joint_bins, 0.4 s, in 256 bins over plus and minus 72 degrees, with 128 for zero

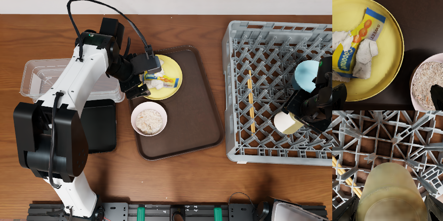R joints -12 81 66 -60 8 24, 279 -339 161, 21 -19 -96, -61 -79 3, 62. L joints -10 114 91 -59 29 61, 393 109 121, 7 -48 -87, -96 -28 8, 80. Camera 62 37 789, 34 0 -94, 1 -100 0

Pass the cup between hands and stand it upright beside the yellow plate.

129 126 137 119 112 130 58 135 125 124 124 148 114 232
